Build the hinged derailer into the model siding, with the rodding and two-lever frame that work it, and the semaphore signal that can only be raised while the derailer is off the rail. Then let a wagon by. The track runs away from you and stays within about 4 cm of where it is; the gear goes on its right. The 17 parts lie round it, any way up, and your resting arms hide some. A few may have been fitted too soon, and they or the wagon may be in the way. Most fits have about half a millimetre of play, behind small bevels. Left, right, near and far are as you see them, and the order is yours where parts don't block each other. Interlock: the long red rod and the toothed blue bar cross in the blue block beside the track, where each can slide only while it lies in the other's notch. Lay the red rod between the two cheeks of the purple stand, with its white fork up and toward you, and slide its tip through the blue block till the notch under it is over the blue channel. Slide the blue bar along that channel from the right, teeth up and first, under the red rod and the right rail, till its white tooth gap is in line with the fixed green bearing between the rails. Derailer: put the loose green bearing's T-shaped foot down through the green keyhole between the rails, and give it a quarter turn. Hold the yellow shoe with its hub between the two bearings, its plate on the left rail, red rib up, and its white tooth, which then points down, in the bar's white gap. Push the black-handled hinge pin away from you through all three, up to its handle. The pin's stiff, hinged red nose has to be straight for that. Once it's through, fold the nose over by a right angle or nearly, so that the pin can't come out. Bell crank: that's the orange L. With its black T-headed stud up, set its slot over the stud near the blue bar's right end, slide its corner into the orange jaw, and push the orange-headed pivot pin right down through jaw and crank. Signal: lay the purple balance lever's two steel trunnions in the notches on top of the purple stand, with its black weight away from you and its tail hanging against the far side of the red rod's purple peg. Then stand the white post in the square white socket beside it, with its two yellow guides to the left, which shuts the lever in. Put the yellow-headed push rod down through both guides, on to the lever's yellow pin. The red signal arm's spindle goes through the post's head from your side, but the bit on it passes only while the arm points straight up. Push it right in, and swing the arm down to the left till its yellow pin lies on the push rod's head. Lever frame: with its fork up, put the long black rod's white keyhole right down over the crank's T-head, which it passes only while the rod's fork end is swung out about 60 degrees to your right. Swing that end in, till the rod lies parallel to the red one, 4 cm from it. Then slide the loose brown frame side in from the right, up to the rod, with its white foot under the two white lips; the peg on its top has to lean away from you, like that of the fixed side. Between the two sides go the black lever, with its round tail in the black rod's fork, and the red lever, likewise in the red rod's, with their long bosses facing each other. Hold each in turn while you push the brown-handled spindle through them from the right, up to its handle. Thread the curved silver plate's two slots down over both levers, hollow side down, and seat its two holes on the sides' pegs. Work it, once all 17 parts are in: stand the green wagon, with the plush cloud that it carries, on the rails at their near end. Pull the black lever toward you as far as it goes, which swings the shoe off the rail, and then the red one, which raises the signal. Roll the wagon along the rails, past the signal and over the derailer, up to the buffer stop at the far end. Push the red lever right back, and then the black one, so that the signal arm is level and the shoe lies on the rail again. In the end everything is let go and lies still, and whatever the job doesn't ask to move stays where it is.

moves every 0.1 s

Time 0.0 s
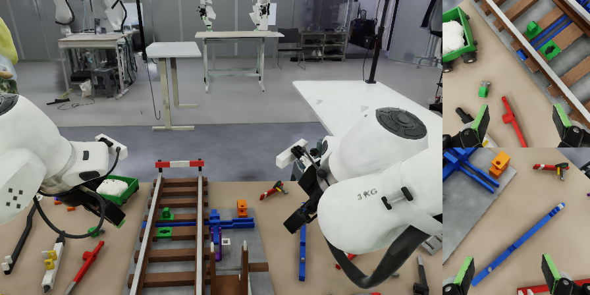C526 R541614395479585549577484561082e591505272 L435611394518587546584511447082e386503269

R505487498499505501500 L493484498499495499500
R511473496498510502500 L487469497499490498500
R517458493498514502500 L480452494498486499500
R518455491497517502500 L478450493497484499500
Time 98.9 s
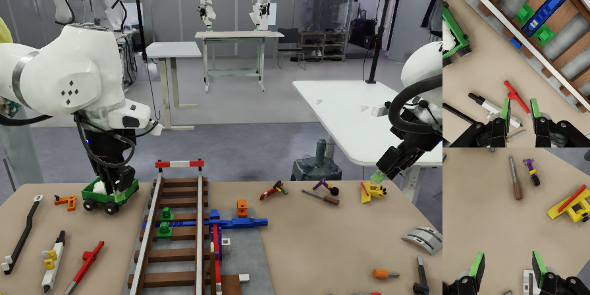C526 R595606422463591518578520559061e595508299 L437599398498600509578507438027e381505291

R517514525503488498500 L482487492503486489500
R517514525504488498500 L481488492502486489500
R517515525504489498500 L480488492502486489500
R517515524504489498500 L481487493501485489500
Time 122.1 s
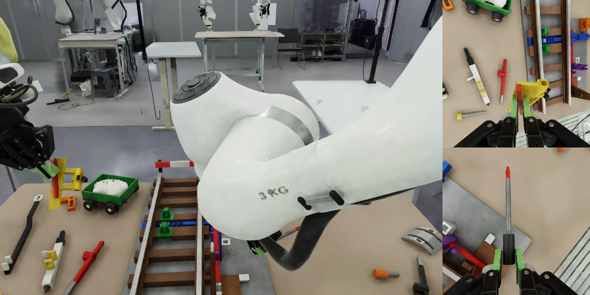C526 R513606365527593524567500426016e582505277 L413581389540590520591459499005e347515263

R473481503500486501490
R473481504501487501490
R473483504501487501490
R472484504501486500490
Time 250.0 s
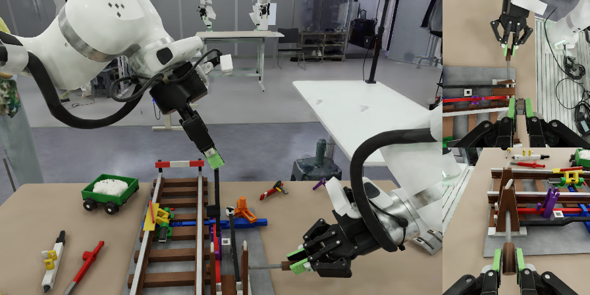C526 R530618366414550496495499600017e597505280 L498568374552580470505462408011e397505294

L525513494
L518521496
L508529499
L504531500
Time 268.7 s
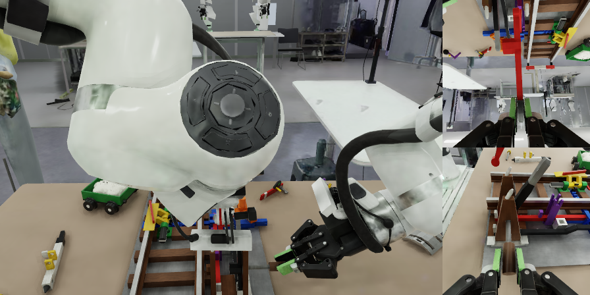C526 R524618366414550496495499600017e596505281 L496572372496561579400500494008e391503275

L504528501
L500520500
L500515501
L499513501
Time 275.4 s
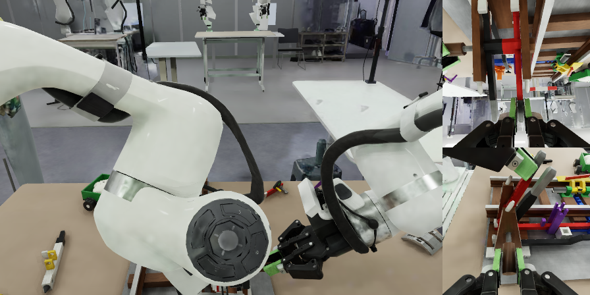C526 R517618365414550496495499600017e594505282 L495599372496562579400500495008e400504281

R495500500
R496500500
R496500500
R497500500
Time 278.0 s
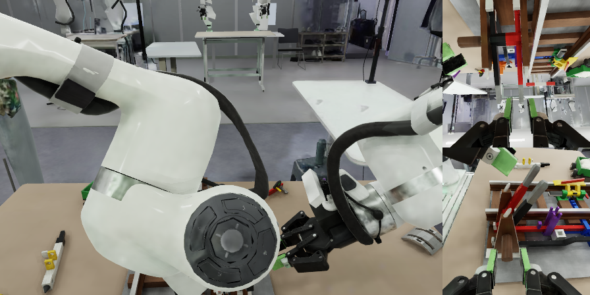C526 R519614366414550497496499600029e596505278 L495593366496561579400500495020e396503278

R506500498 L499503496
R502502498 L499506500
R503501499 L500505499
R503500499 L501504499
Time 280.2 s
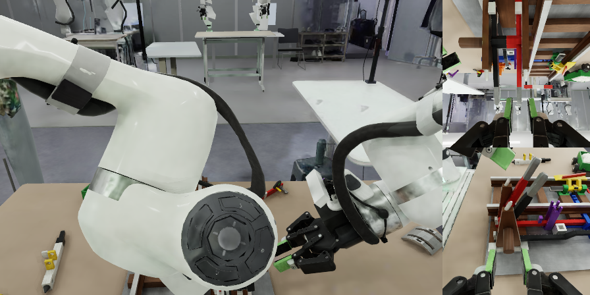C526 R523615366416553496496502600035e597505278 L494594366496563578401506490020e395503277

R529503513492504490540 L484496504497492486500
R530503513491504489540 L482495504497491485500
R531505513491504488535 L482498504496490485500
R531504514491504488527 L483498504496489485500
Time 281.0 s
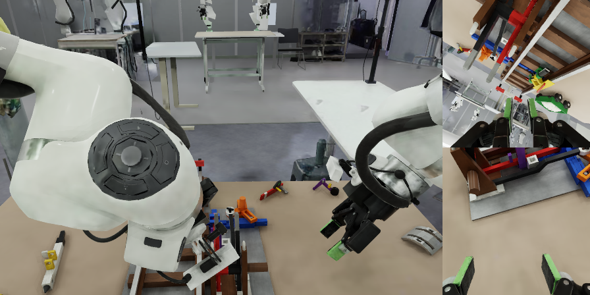C526 R550619377437577491516524596083e596505281 L480591370502571570421544458020e382503270

R531505514493506488500 L484498503495489486500
R531505514493506488500 L483498504495489486500
R531504514493506488500 L483497504495489486500
R530504515493507488500 L483497503495489486500
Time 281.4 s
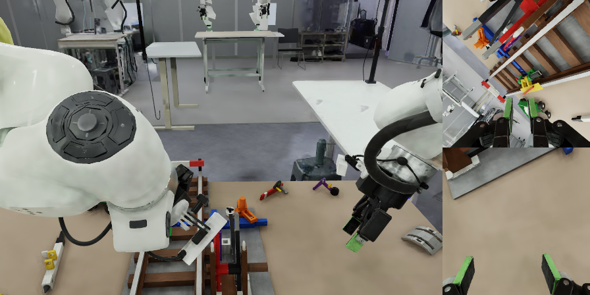C526 R563621383450586488530530591083e595505286 L473590372507575565440556442020e376504267

R531504515494507488500 L483498504495488487500
R531505514494507488500 L484498504495488487500
R531505515494507488500 L484498503495488487500
R531504515495507488500 L483497503494488487500
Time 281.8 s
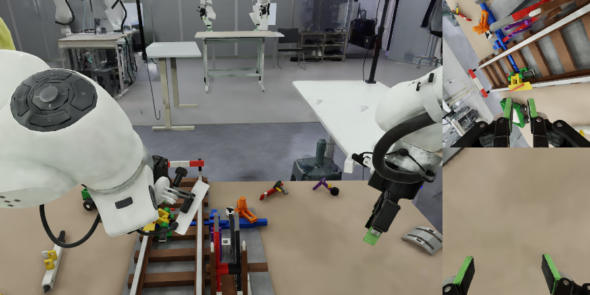C526 R577623388464592485545531584083e594506291 L466589374510579561465560428020e371505264

R530504515496507488500 L483497504494488488500
R530504514496507488500 L484498504494488488500
R531505515496507487500 L484498504494488488500
R530504516496508487500 L483497503494488488500
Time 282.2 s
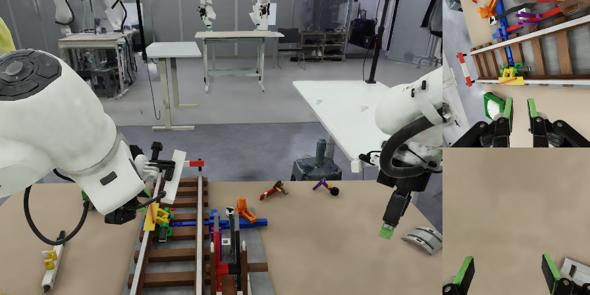C526 R591625394480597483559525577083e593508298 L459588376514582556491557419020e367507262

R530504515496508488500 L483497503494487488500
R530504514497507488500 L484498503493487488500
R532504515497507487500 L484498503493488489500
R530504516498508487500 L484498504493488489500
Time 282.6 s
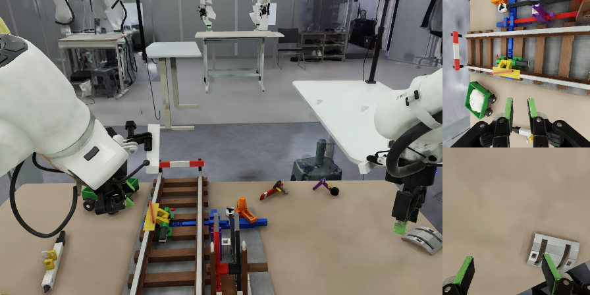C526 R605626399496598480572516568083e593510305 L452587378518584551517548414020e362508260

R530504516498508487500 L483498503493487489500
R530505515499508487500 L484498503492487489500
R527504514499507488500 L483497503492487490500
R525504514499506490500 L484497503492487490500
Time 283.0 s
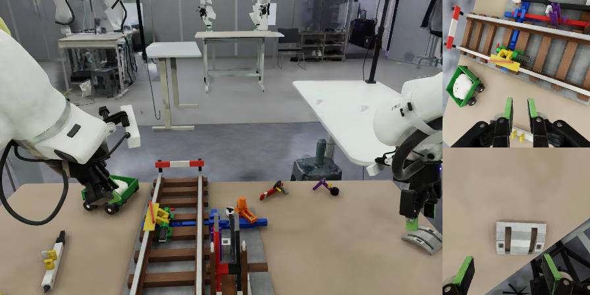C526 R618628405511597478581504559083e592513311 L445586380522586546542534416020e359510259

R513502509499503494500 L484497503492486491500
R502501504 L484497503492486491500e498502494
R496499501 L484497504492487491500
R498499501 L484497504492487491500
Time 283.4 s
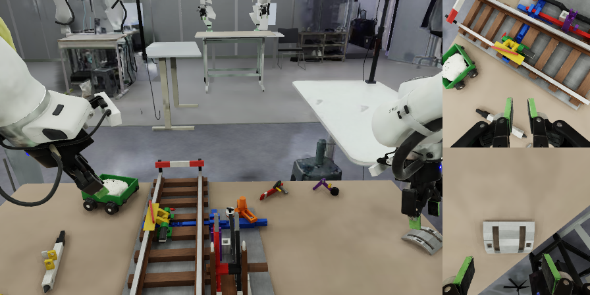C526 R620629406514596477582502558083e591514314 L438585382526588541563517424020e358511257

R498500501 L483497503491487491500
R498500501 L484496503491486491500
R498500501 L484496503491486491500
L484497503491487492500
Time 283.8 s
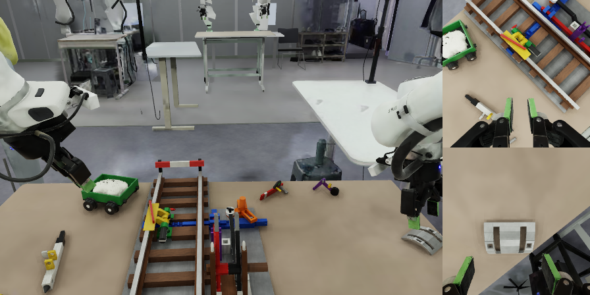C526 R619629406515596477582502558083e591514314 L431584384530589535579498439020e357511256

L484497503490487492500
L484497504490486492500
L485497504490486493500
L485498504490487493500
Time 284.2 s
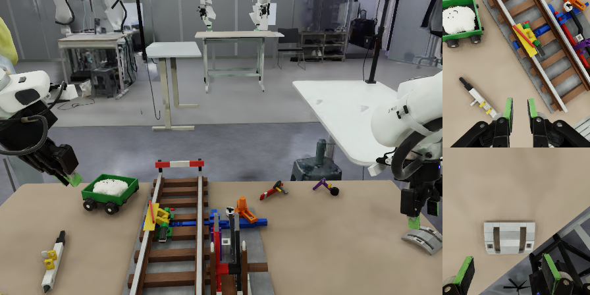C526 R619629406515596477582501558083e591514314 L424582385534589529589480459020e357511256

L485497505490487493500
L484497505490487493500
L492498502494492497500
L493498501495494497500
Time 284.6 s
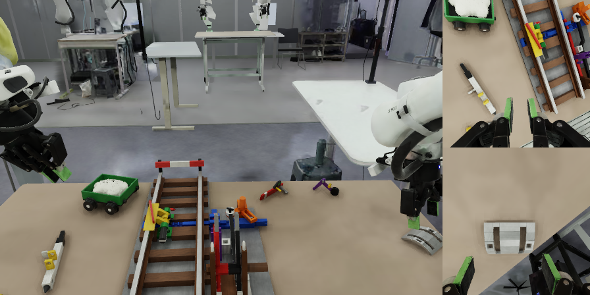C526 R619629406515596477582501558083e591514314 L418581387537589525592468477020e358510258

L493499501494492497500
L490499503494493497500
L495498502495495498500
L496499501496496498500
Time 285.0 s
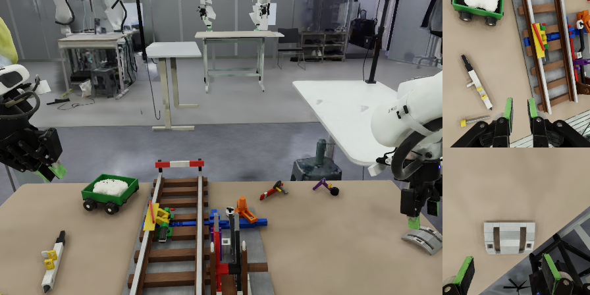C526 R619629406515596477582501558083e591514314 L415581388538590522592463489020e359510259

L494499501496495497500
L493499501495494497500
L494499501495495498500
L497499501497498499500
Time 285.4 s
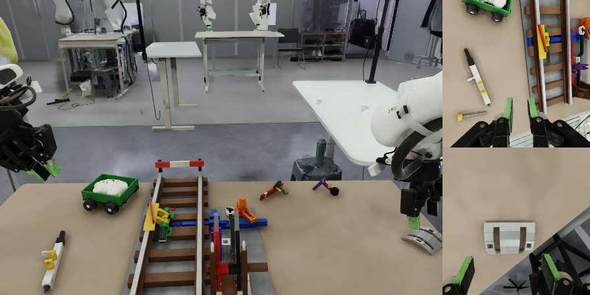C526 R619629406515596477582501558083e591514314 L413581389540589520591459498020e360510259

hold
hold
hold
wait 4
R502509498501500500500
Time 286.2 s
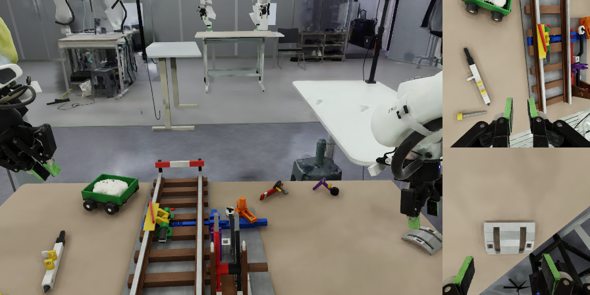C526 R619629406514596477582501558083e591514314 L413581389540589520591459498020e360509260

R504516497
R504517496501500499500
R502513498
R501509498
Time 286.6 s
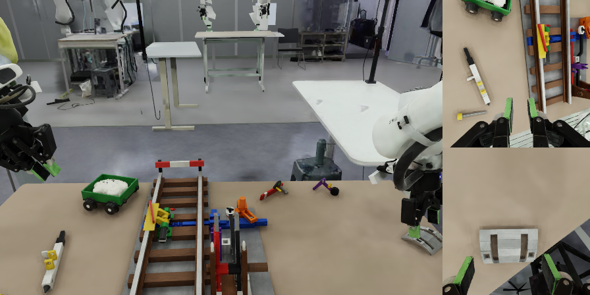C526 R620634405515596478582500558083e591515315 L413581388540589520591459498020e360509260

R502510498
R503509499
R502506499
R502506498
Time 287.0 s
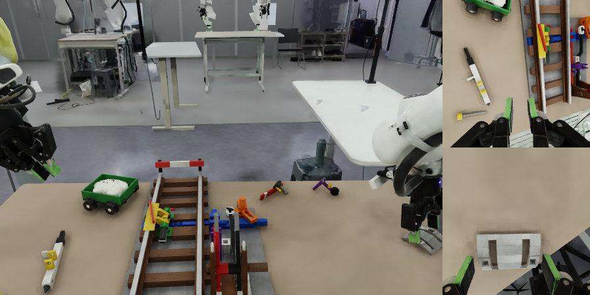C526 R621637404515596478582500558083e591515316 L413581388540589520591459498020e360509260

R502507498
R502508499
R501505500
hold
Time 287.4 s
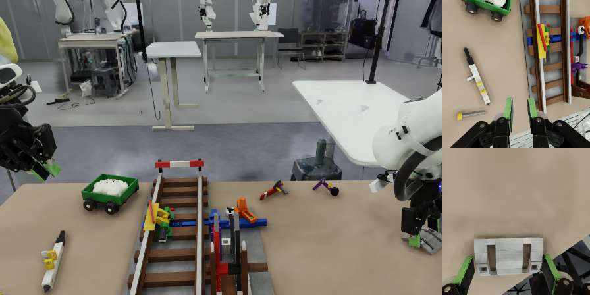C526 R621640404515596478582500558083e591516317 L413581388540589520591459498020e360509260

R500500500500500500460
R500500500500500500460
R500500500500500500460
R501500499500500500460
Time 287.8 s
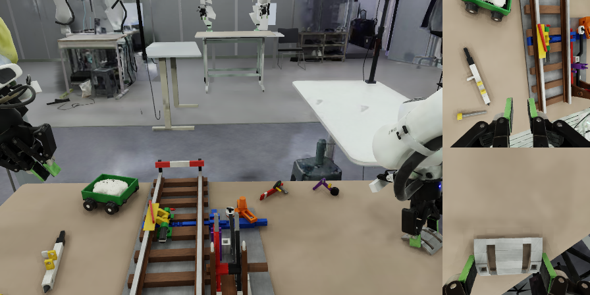C526 R621639404515596478582500558076e591516316 L413581388540589520591459498020e360509260

R501500499500500500460
R501500499500500500460
R500500500
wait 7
R499487499
R497475499
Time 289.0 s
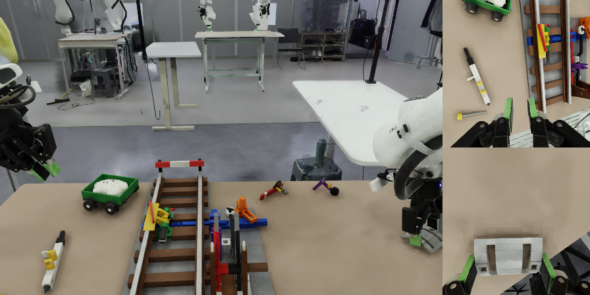C526 R621637404515597479582500558076e591515315 L413581388540589520591459498020e360509260

R486470496500502500490
R477477493500503499490
R470488492500504499490
R470489491500504499490
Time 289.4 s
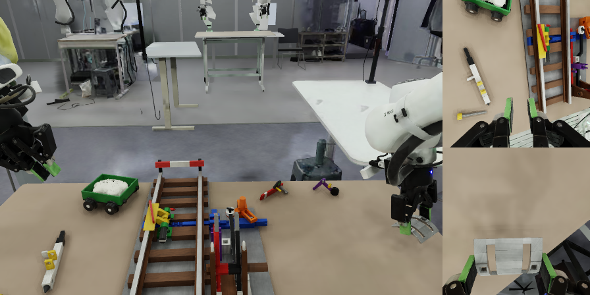C526 R611628402514597479584500554076e591512309 L413581388540589520591459498020e360509260

R471487492500504500490
R470486492500504500490
R469488492500504500490
R470488491500504500490
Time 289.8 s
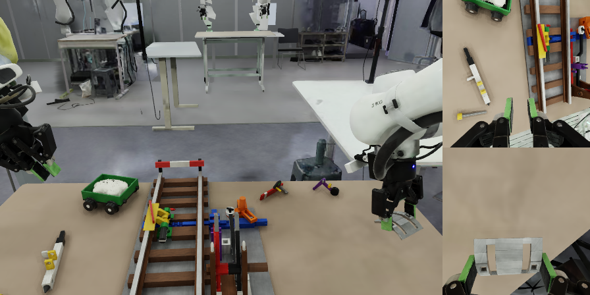C526 R598623399513597478587500549076e590510304 L413581388540589520591459498020e360509260

R470488491500504500490
R470487491500504500490
R470488492500504500490
R471488492500505500490
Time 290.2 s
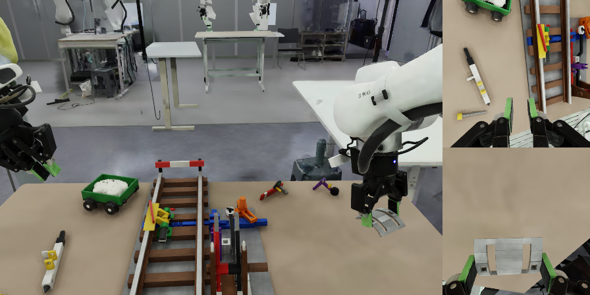C526 R585618395511597478590500544076e589508300 L413581388540589520591459498020e360509260

R471487492500505500490
R470486492499504500490
R469486493499504499490
R470487493500504499490
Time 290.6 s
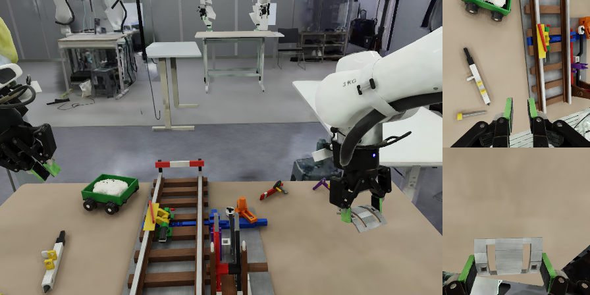C526 R572613392510597477592500538076e588508297 L413581388540589520591459498020e360509260

R470488493500504500490
R471487491500504500490
R471487492500504500490
R470487493500504500490
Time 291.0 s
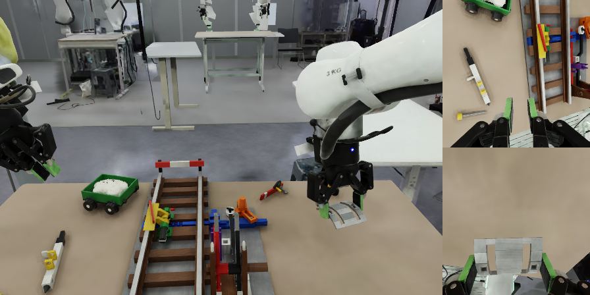C526 R559608389508597477594500533076e586507295 L413581388540589520591459498020e360509260

R470486493499505500490
R471486493499505499490
R470487493500504499490
R469488493500504499490
